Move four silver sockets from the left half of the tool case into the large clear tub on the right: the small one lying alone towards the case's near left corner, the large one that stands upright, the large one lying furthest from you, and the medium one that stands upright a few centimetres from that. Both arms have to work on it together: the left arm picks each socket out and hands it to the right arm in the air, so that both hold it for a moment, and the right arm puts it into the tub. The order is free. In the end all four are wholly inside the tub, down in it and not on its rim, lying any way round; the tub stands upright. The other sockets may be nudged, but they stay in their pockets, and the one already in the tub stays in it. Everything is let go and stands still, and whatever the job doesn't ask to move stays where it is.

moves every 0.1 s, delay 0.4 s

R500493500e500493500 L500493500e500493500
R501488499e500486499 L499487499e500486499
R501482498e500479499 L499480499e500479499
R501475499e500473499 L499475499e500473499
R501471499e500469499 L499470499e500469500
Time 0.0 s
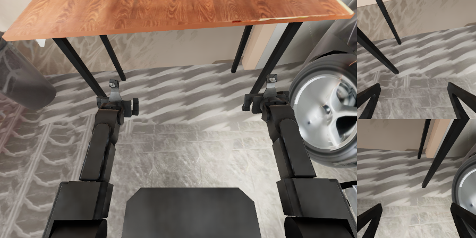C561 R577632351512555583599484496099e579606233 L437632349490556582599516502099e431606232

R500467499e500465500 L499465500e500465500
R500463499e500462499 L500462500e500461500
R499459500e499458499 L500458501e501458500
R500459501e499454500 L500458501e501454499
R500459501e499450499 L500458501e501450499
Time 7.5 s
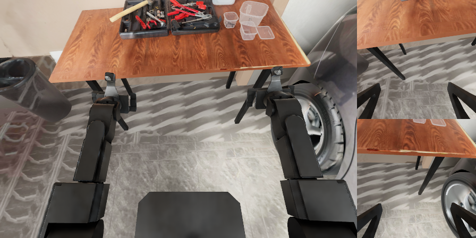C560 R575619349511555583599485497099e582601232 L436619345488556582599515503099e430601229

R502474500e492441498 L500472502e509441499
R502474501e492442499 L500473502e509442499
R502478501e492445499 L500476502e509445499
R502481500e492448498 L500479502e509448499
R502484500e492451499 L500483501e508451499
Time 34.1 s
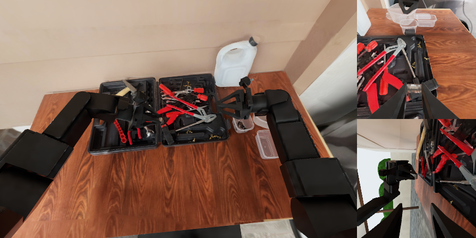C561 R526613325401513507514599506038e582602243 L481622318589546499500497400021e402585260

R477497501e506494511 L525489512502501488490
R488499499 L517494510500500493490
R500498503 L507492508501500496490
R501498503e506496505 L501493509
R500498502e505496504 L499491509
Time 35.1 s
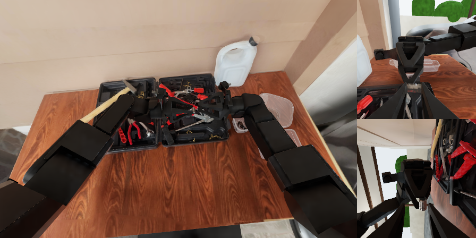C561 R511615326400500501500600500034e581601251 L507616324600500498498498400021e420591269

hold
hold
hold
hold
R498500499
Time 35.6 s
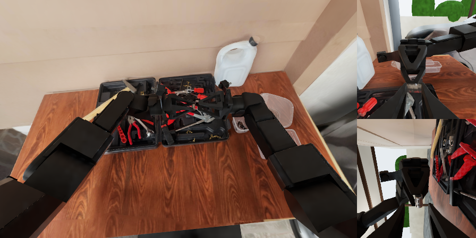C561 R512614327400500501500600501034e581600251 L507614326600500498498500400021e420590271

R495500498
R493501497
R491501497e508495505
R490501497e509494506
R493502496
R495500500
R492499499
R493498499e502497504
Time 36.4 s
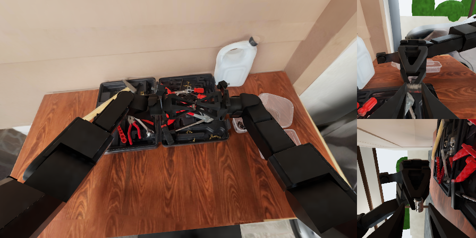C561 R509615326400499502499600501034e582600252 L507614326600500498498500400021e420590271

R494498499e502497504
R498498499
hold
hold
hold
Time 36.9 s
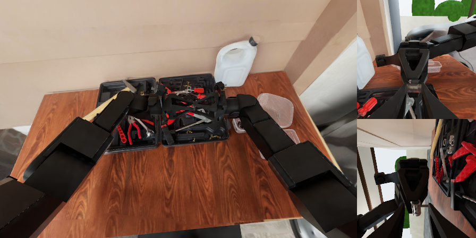C561 R507615326400500502500600500034e583599254 L507614326600500498498500400021e420590271

R500499500500500501466
R500499500500500501466
R500499501500501500481
R500498501500501500489
R500498500500500500489
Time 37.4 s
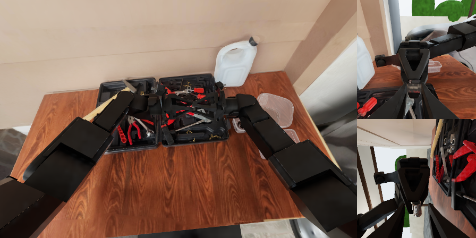C561 R507615326400500501500600501026e584598254 L507614326600500498498500400021e420590271

R499499499500500500489
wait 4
L500500500500500500516
L500500500500500500516
L500500500500500500514
hold
R500498500
R500498500
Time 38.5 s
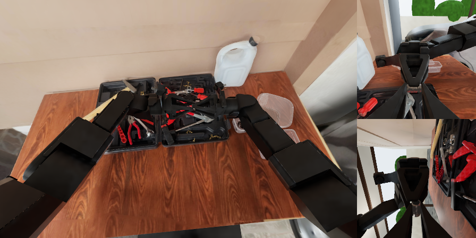C561 R507615326400500502500600500011e584598254 L507614326600500498498500400027e420590271

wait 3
R507499500 L493499500
R515499500 L485499500
R532500502501500495490 L471502503500500506500
R546501505502501490490 L459505506499499512500
R551502507505501481490e546474503 L459505511500498519500
R547502508507500475490e547469507 L464503515501498523500
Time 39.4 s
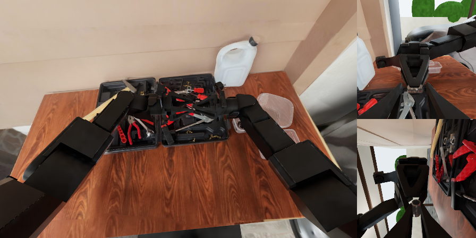C561 R507615326400500501500600500011e585598254 L507614326600499498498500400035e419589271

R543499506507497473490 L470498515501499522500e479480508
R538495508508497475490 L470499516501499523500e479476511
R538498506507497474490 L465508512501500527500
R540498507507498474490 L469506510499499524500
R541497508507498474490 L471507509499500525500
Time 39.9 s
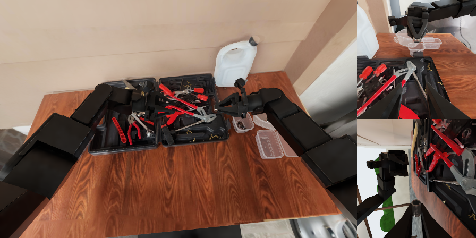C561 R529619327404528502528596504011e601589254 L490619330596529499500497400035e410584271

R540497507507498475490 L471506511500500525500e488474516
R539498507507497475490 L469505511499500524500e489473516
R540499506506497474490e520469509 L467508509499501526500
R541498507506498474490e518469509 L470507511499499525500
R542497507506498474490 L470509510498499525500
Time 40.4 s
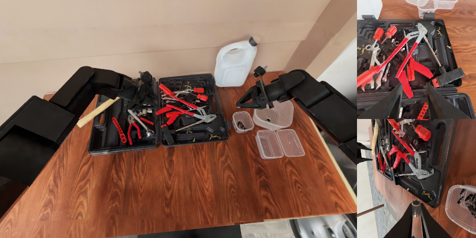C561 R549620330427569505568572514011e615576256 L474623337572569501505497400035e403575277

R540498507506498475490 L467509511498499525500
R539500506506498475490 L468509511498498524500
R534504505505498478490 L473511509498498523500
R530509504504498482490 L480513507497499522500
R517516502501499490490 L492517504498500512500
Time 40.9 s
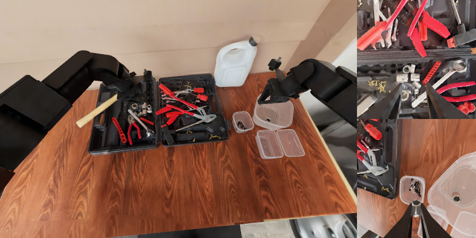C561 R570622333466593511593531521011e623564259 L457627344532595502506500400035e402565284

R510520501500501496490 L499519502
R508518502 L498517498
R504515499 L498514496
R499511498e497500504 L503509496
R498510497e497500504 L504505495
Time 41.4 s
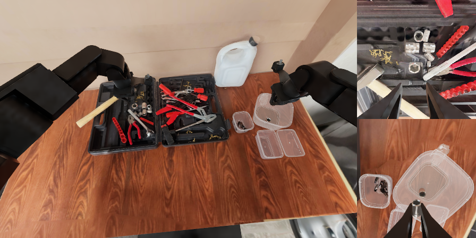C561 R582626335494598518597502526011e625560261 L445633349500600502509502400035e406561290

R498507498 L504504495
R500503501 L504504496
R500502501 L503504496
R500502501 L503504495
R499502501 L503504496
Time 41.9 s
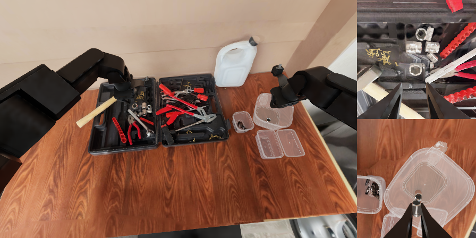C561 R584630334496598518597500525011e624561261 L444636350500600501510501400035e407562291

R498501502 L502502498
R498499502 L502501498
R498498502
hold
hold
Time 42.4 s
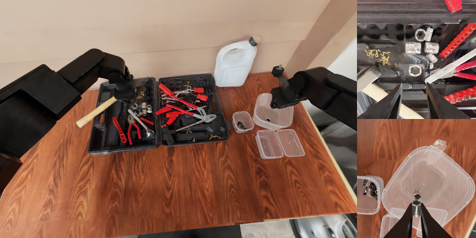C561 R585631334496598517597500524011e624561261 L444636349500600501509501400035e407562291

hold
hold
hold
hold
hold
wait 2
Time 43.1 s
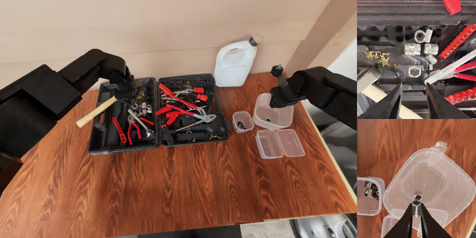C561 R584630335496598517597500524011e624561262 L445636349500600501509501400035e407562291

R500512500 L500501500
R499525501 L500503500
R500532498 L499505500
R502531495 L499505500
R505522493 L500504500
R505521491497500499490 L501503500
R503520493 L501504500
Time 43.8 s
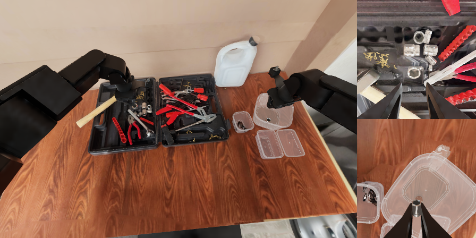C561 R583635337494598519597501525011e622562263 L445637349500600501509501400035e408562291

R503516492 L500504500
R503515491 L501504500
R503515492 L501504500
R502517492 L501504500
R501517491 L501505500
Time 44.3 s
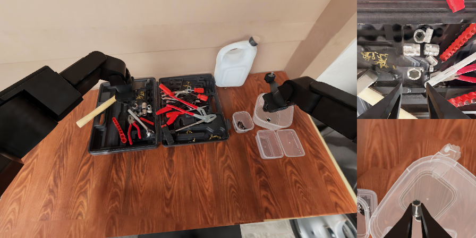C561 R583642338494598519597501524011e619565264 L444639349500600501509501400035e408562291

R502513491 L501504500
R503512492 L501503500
R503513493 L501504500
R502514492 L501505500
R502513491 L501505500
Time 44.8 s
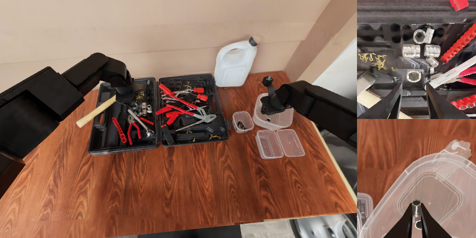C561 R583647337494598518597502524011e618567265 L444640349500600501509501400035e409562291

R502510491 L501503500
R503508491
R502507492
R502507492
R502507492
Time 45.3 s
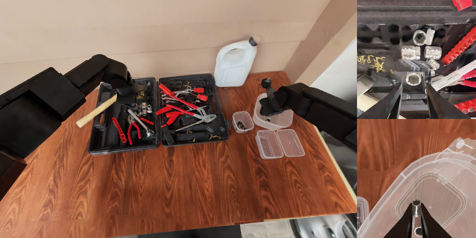C561 R583649338494598518597502524011e617568265 L444642349500600501509501400035e409563291

R501506492
R500504494
R500501497
hold
hold
L501501501
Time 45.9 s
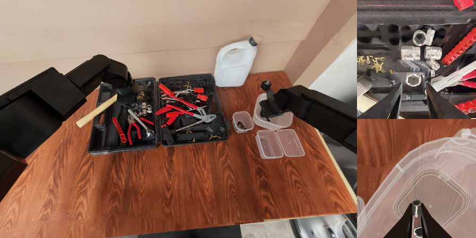C561 R584651336495598517597501524011e617569265 L444642349500600501509501400035e410563292

L501502501
L501504500
L499505500
L499505500
L500503500
L500502500
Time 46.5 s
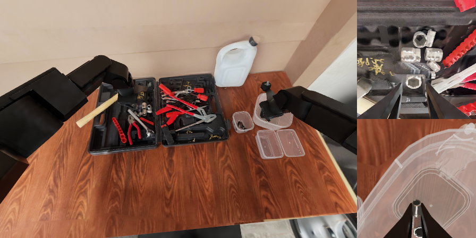C561 R584651336495598517597501524011e617569264 L445643349500600501509501400035e410563292

L500501501500500500491
L500500500500500500491
L500500500500500500494
L500499500
hold
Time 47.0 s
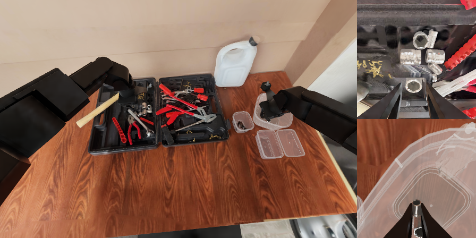C561 R584651335495598517597501524011e617569264 L445645349500600500509500400034e411563292

R501499501500500500514 L500499500500500500486
R501499501500500500511 L500499500500500500486
R501499501500501500509 L500499500500500500490
L500499500500500500491
L500499500500500500491
hold
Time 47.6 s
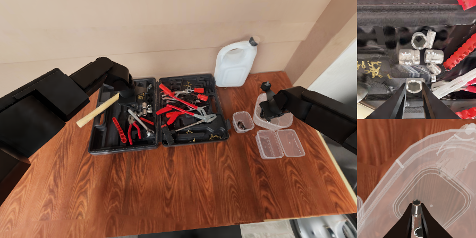C561 R584651335495598517597501524016e617569264 L445645349500600500508500400023e411563292

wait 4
R499495500 L500497500
R499491500 L500495500
R499479501 L500490501
R499469502 L502485502
R504461504 L502478502
R507458505 L502474502
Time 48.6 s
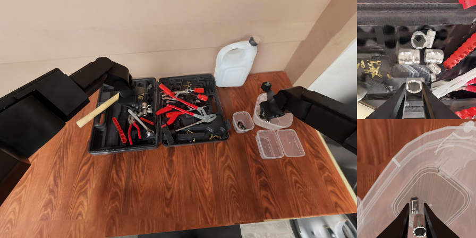C561 R584651335495599516597501524021e617569264 L445645348499600500509500400023e411563292

R504455508503499500500 L505467501502501497490
R501454508503499500500 L507460502502501497490
R493460507502500507500 L514467501504502489490
R485465504501501514500 L521476499504501481490
R479474502499502518505 L524483494503501479490
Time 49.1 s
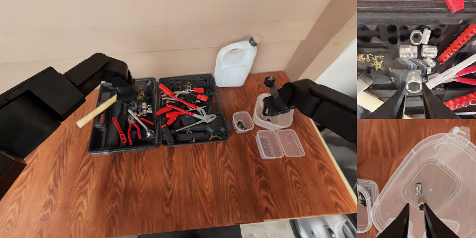C561 R583640333495599514597501524021e621565263 L445639348499600498510498400023e409563291

R474481499497501523505 L526488491503501479490
R472487497496501524506 L528488492503501478490
R473494494494503524500 L528487493503501478490
R469497494493503525505 L525487494503500479490
R466497495494502525500 L527486492502500479490
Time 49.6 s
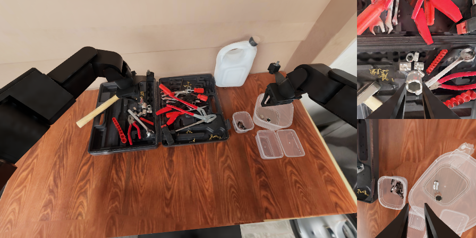C561 R573626334473596512594524524023e623562261 L456628345524597500507498400023e404563287

R468496496494503524505 L528487492502501479490
R468496495494503525500 L530486493503501478490
R468496495494503525505 L532486493503501477490
R468498495493503525500 L534486491503502478490
R468497496493502525506 L533485492502501478490
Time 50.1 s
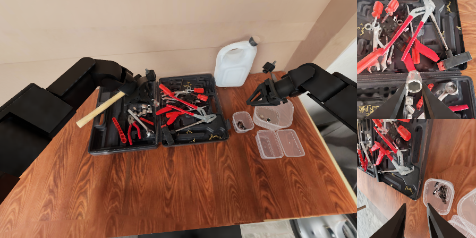C561 R556620331434575504574565519030e620569259 L470625339559581500505497400023e403570281

R469497496493502525500 L532485493502501478490
R468497496493503525505 L531485492502500477490
R468498496492503525500 L531487492502500477490
R469499496493502521500 L530488492502500478490e512510497
R471500498495502517500 L530487493501500478490e513508501
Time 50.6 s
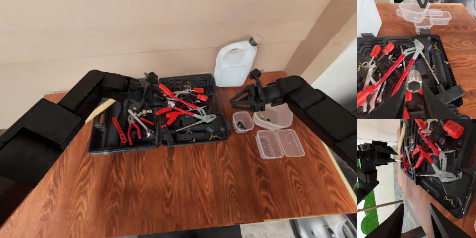C561 R538616328407537500537592510037e611580257 L486621334585553500501498400023e406578276

R477499499497502510500 L525493491501502483490
R480502501498502503500 L524496492500501484490
R487502500e488507497 L517498494500501489490
R490501499e490507497 L511500496499500494490
R494498500 L503499500
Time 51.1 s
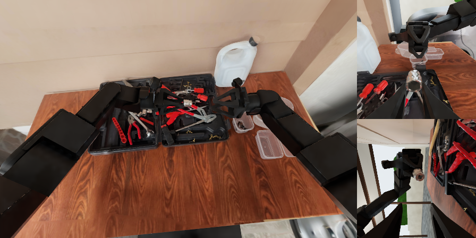C561 R522613326400501500501600501040e598590256 L501614329599515499499501400023e412584273

hold
L500499502
L500498502
L500498502
L500498502
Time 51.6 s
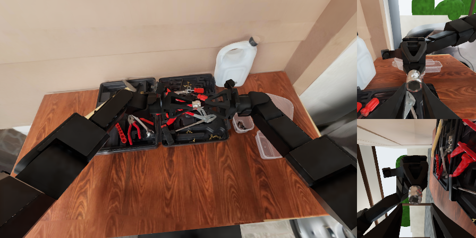C561 R517613326400499501499600500040e593593256 L507613326600501498498501400023e417587273

L500499502
L499499502
L499499501
L499498501
L499498501
L500498501
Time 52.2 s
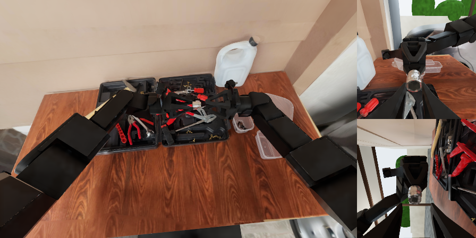C561 R517614326400500501500600500040e593594256 L507613326600500498498500400023e417587273

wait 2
R497499500
R493498500
R490497500
R488497499
R492498499
R493498499
R492499500
R491499499
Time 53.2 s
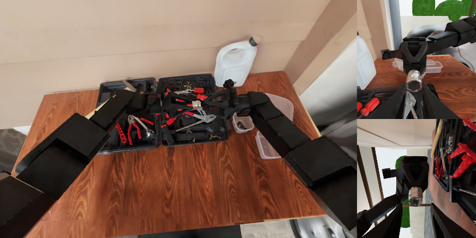C561 R515613327400500502500600500040e592594256 L507613327600500499499500400023e417587273

R490499499
R490499499
R491499499
R493499498
R495499498
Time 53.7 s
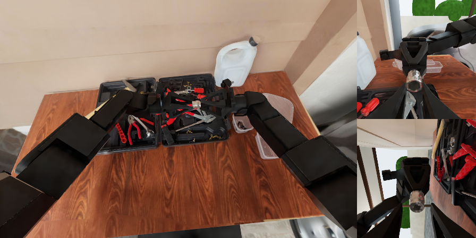C561 R513613327400499503499600500040e591595256 L507613327600500499499500400023e417587273

R496499499
R496499499
R496500499
R497499500
hold
hold
